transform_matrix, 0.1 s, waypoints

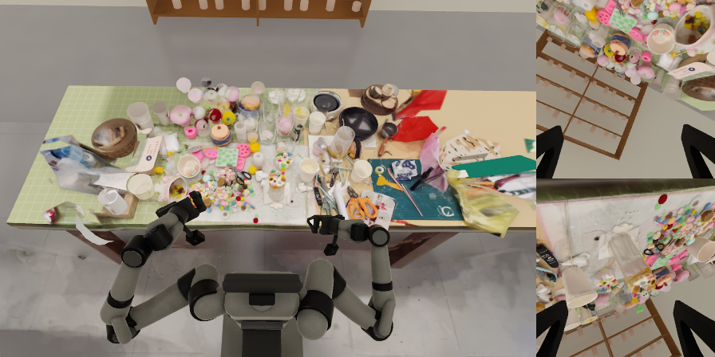R 310 -209 241, 50 46 -73, -20 88 43, 85. L 273 241 473, 78 -1 -63, -30 87 -39, 89. Camera -143 -7 1348, 50 -1 -87, 1 -100 1
right matrix: -0.840 -0.199 0.505 0.310 0.070 0.883 0.464 -0.209 -0.538 0.425 -0.728 0.241; gripper: 0.085
left matrix: -0.550 -0.303 0.778 0.273 -0.492 0.870 -0.010 0.241 -0.674 -0.388 -0.628 0.473; gripper: 0.089

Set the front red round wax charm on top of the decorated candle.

right matrix: -0.835 -0.203 0.511 0.329 0.074 0.880 0.470 -0.193 -0.545 0.430 -0.719 0.221; gripper: 0.076
